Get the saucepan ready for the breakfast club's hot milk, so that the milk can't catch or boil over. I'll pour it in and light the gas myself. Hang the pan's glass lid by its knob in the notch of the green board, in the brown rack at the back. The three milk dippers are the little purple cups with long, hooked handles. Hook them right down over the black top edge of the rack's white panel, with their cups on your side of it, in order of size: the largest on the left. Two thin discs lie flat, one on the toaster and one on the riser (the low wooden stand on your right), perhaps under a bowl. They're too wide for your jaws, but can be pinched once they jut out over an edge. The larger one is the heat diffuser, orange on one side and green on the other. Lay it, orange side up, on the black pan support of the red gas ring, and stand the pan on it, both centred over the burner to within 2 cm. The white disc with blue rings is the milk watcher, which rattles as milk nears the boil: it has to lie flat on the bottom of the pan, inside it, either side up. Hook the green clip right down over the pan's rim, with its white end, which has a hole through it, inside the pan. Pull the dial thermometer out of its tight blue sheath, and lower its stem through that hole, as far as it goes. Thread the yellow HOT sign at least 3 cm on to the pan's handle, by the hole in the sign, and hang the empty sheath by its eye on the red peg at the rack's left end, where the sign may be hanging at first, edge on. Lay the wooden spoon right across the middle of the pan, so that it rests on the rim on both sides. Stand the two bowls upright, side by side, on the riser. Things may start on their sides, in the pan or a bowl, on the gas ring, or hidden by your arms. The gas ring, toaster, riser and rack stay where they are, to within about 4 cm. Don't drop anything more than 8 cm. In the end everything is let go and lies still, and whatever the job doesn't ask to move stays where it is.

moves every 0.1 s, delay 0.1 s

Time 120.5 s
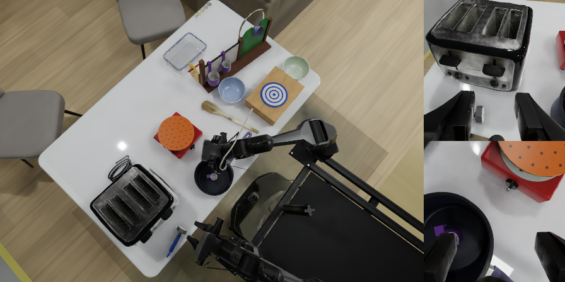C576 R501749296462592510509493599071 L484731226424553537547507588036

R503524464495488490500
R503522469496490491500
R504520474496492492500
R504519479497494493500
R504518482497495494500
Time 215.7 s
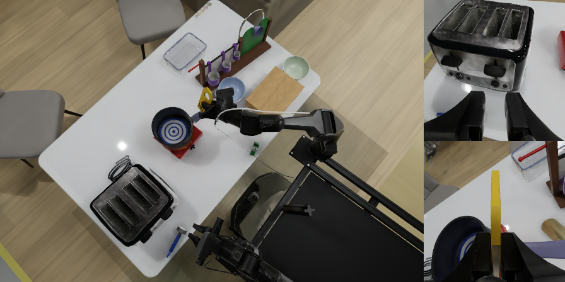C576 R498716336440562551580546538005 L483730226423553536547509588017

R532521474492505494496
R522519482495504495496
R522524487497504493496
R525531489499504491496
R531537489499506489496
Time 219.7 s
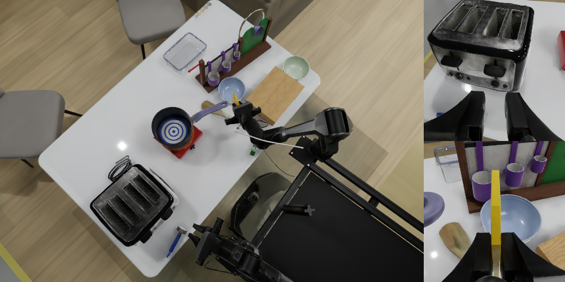C576 R528751353469548582593496537005 L483730226423553536547509588017

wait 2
R494497497497499501496
R490494494495498502496
R487493492493497503496
R488495492494497503496
R488497493495497502496
R488497493497498502496
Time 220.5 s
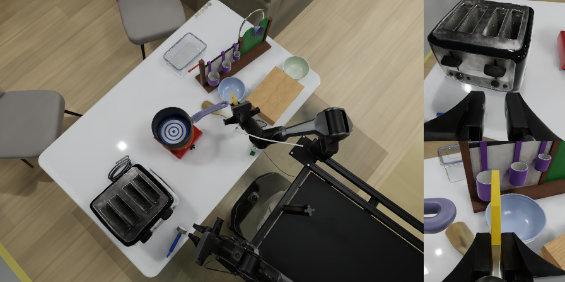C576 R525750352468550580593499537005 L483730226423553536547509588017

R487497493497498502496
R487499492497498501496
R488499492498497501496
R491500493
R494500494
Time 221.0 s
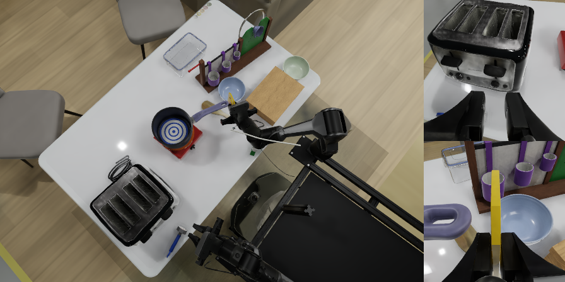C576 R523750352468551580593500537005 L483730226423553536547509588017

R494499495499498500496
R495499495
R495499495
R496499496
R497500497
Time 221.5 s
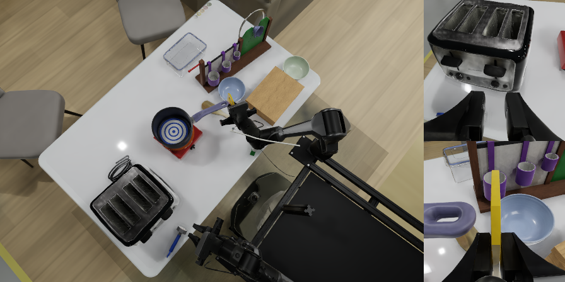C576 R522750351467551580592500538005 L483730226423553536547509588017

R498500498
R498501498
hold
hold
hold
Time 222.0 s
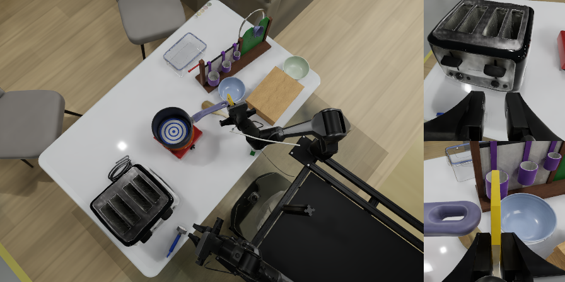C576 R522750351467551579592500539005 L483730226423553536547509588017

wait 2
R500500499499500500496
R500500497498500500496
R495500496
R491499495
R488498495
R488498495
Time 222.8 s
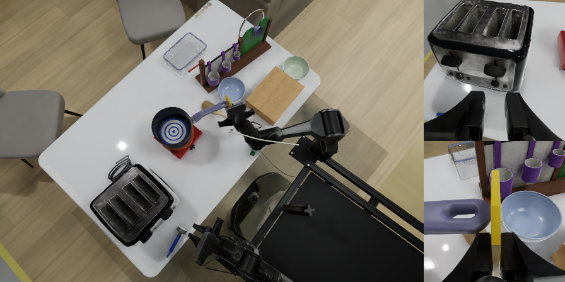C576 R518750349466553578592502540005 L483730226423553536547509588017

R489498495500500500496
R490497496
R490497496
R490496496
R489496495500501501496
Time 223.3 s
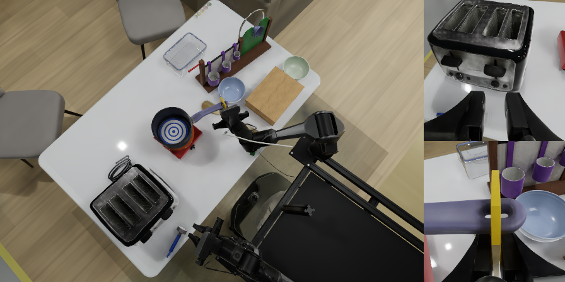C576 R513750346465553577592502540005 L483730226423553536547509588017

R490496496
R494496498
R495495499
R495495499
R494494498
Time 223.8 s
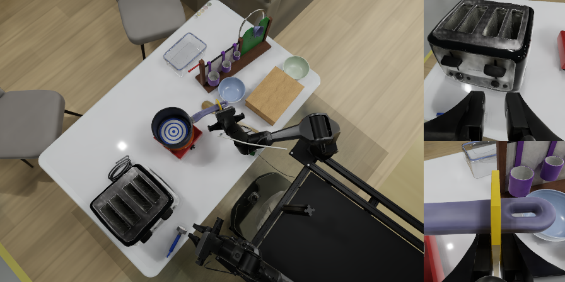C576 R509750345465554577592503540005 L483730226423553536547509588017

R497495498
R500495500
R501496501
R502496501
R502496501
R502496502
R502497501
R501498501
R501499501
hold
R501500501501500500496
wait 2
R501501501
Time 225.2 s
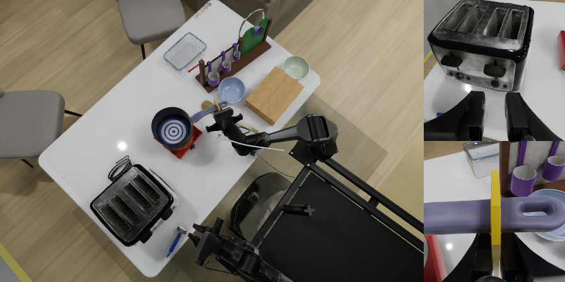C576 R508750344466554577592502539005 L483730226423553536547509588017

R501501501
hold
hold
hold
hold
R500501500500500499525 L505506511498506495537
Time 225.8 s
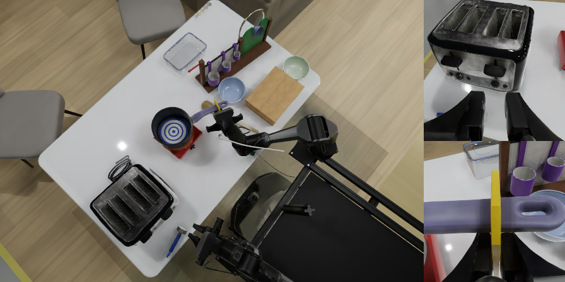C576 R508750344466553578592502539005 L483730226423553536547509588017

R500501500500500499525 L510511522496511489537
R504496492500500500518 L516514531494515485524
R507491485 L519513535493517483506
R510486478 L521513535492517484500
R511484475 L522513535492517484500
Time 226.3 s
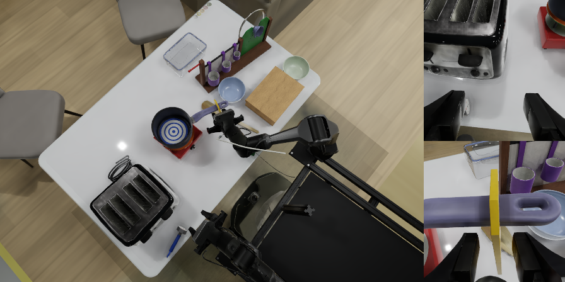C576 R509748341465552578592501540028 L488736236441569543564506577054

R519489478497501496500 L525513534492518485500
R526493482494501493500 L527513533491518485500
R535498488489497488500 L529513533490519486500
R540503493486494485500 L530512532489519486500
R542505498483490484500 L532512531489520487500
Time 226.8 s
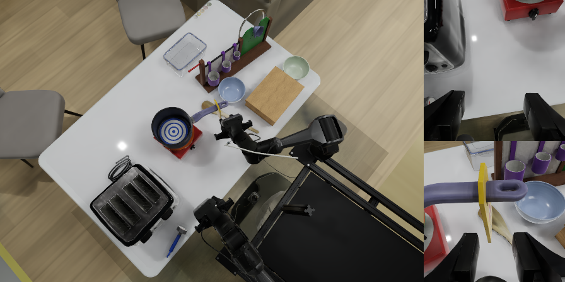C576 R518743334468559574591499541028 L496740249464582544580503560054

R541507502481488485500 L534512530489520487500
R539506504480485489500 L536511529489520489500
R537506504480483493500 L536509527489519490500
R524507501484486496500 L529506518492514492500
R521505501487486500500 L529505516492514493500
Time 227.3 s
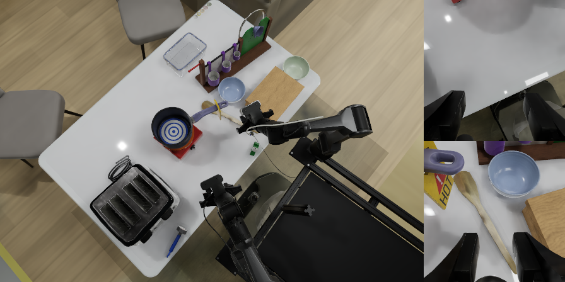C576 R540741338471581552584495554028 L507746264488592536594499534054

R522503502488485503500 L531505516492514493500
R521502503488485505500 L531504515492514493500
R520500504491486508500 L532504516492515494500
R519498504494487510500 L533504516492515494500
R518496505496487512500 L533503515493515495500
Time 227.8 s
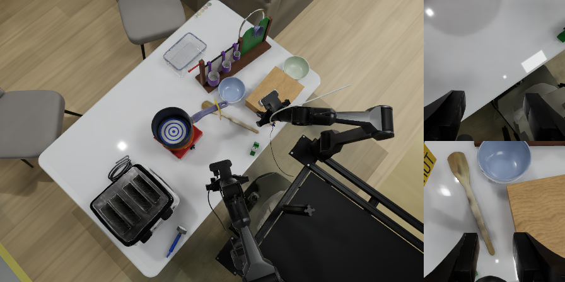C576 R557740342463584539576503565028 L516750275498596528599497516054

R517492506500489513500 L533502514493515496500
R516490506504491514500 L533501514494515496500
R516487508506492514500 L533500514494515497500
R506489506505494513500 L527498507495512497500
R505488506508495512500 L529498508496512497500
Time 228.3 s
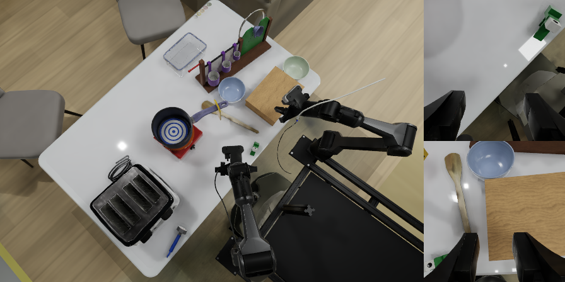C576 R572737346453579540569505572028 L525754285504597522600497498054

R506487507510496513500 L531499512496514498500
R511484509513497513500 L535500517496516499500
R499486507509497511500 L527496507497511499500
R492487506507497510500 L526495506497511499500
R488487506506498510500 L525494508498511500500
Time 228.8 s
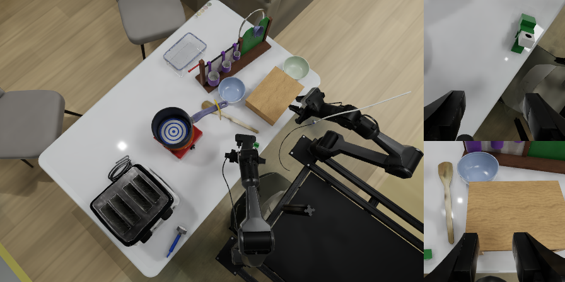C576 R585734347447568550567497574028 L536760296507598518598497480054

R488488507506498510500 L527494511499513501500
R487488507505499510500 L524493508498512501500
R483488507503499510500 L516488500499508500500
R482487507503499510500 L513486497499506500500
R483487509503499510500 L511484497499505500500
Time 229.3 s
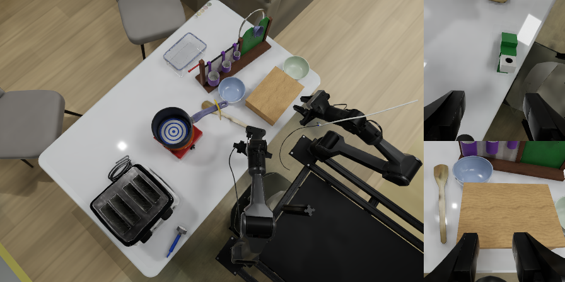C576 R588733346446564555567493574028 L543765303507598516595499468054

R484487509504499509500 L512484497499505500500
R483487509504499509500 L511484496499505500500
R482486508503498510500 L510483494499505500500
R482486509503499510500 L508481493500504500500
R482486510503498510500 L508480493500504500500
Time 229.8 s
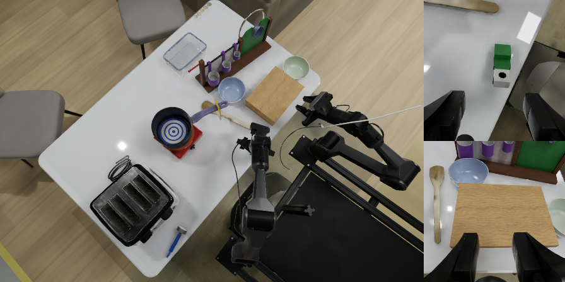C576 R591733347447561558567488573028 L547767307506599516593500462054

R481486509502498510500 L508480493500504500500
R481486510502498510500 L507480492500503500500
R480486510501499510500 L505478490
R480487510500499510500 L503477489
R479487510499500510500 L502476488
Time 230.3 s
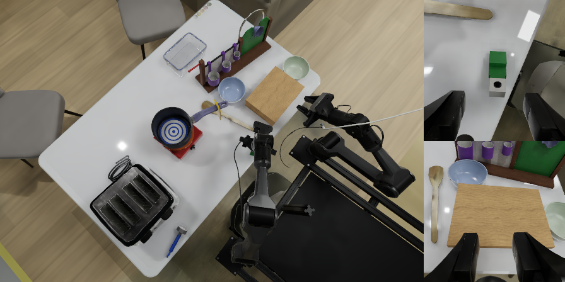C576 R591733346446560559566486574028 L549769308506599516591501460054

R480487511499500511500 L501476488
R480488511499500510500 L501476487
R481487510500500510500 L501476487
R485488509501500508500 L501477489
R490488507502501507500 L501481493
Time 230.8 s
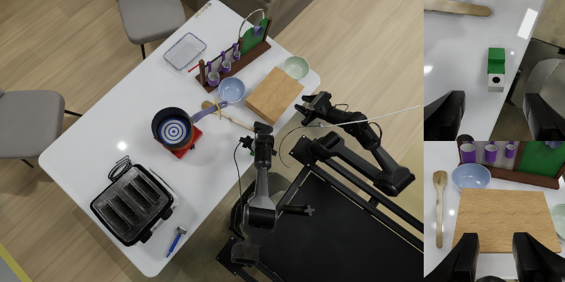C576 R589732348444559558566490574028 L549766307505599515591501459054

R493490505502500505500 L501489496
R496493502501500503500 L501496498
R498496501
hold
hold
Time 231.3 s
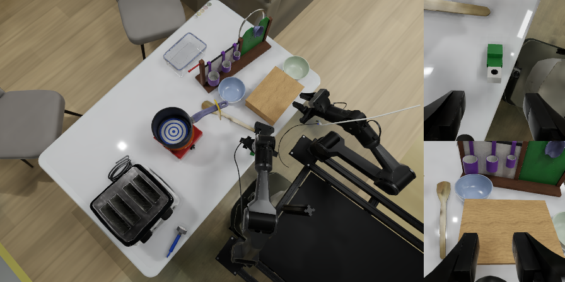C576 R586730349441555558567493574028 L548762306506599516591501459054

hold
hold
hold
L501510502
L501520503498500501500
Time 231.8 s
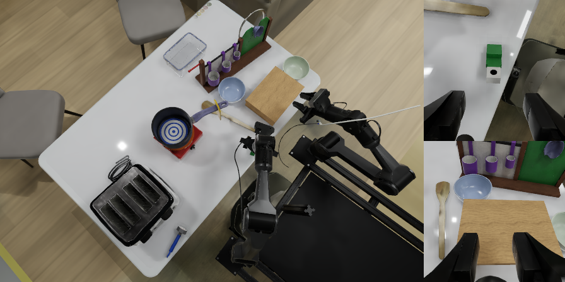C576 R586730349441555559567493574028 L549762306506599516591501459054

L502529505497501501500
L502534506496501501500
L501529504497500501500
L501524504
L501520503
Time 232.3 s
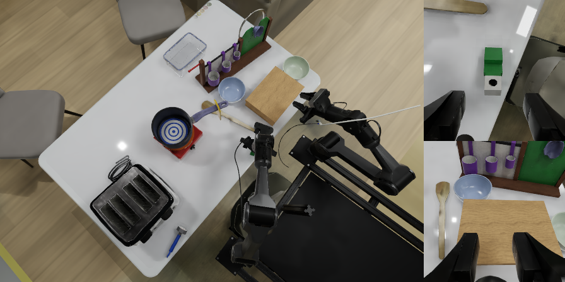C576 R586729349441555559567492574028 L550771307506599513591500458054

L500518503
L500517502
L500516501
L500515501
L500515501
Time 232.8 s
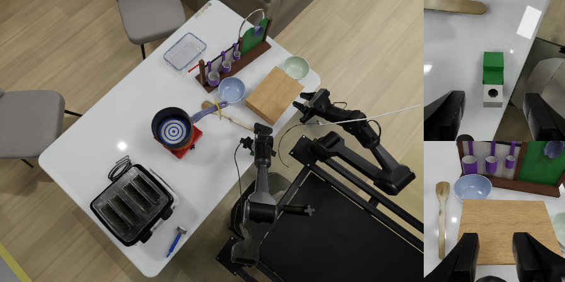C576 R586729349441555559567492574028 L550775308506599513591500458054

L499513501
L499511500
L499509500
L499508500
L499508500
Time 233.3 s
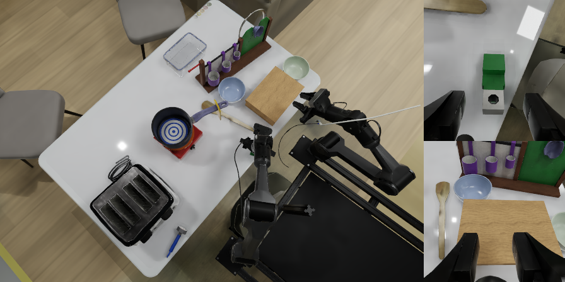C576 R586729349441555559567492574028 L550778308506599513591500458054

L499507500
L499508499
L499507499
L499507499
L499506500
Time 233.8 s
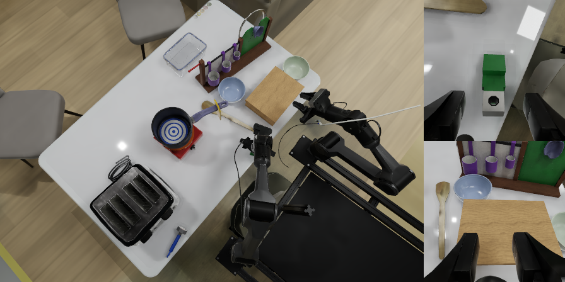C576 R586729349441555559567492574028 L550778308505599513591500458054

L499506499
L499505499
L499503500
hold
hold
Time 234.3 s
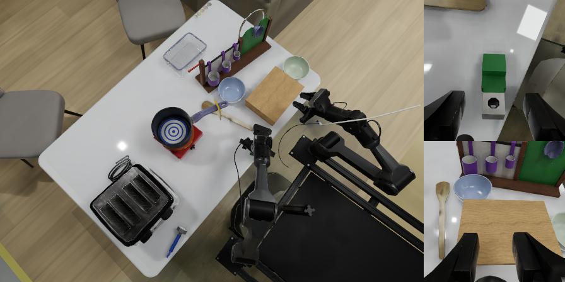C576 R586729349441555559567493574028 L550780308505599512591500458054

hold
hold
L499499500500500500460
L500499500500500500460
L500499500500500500460
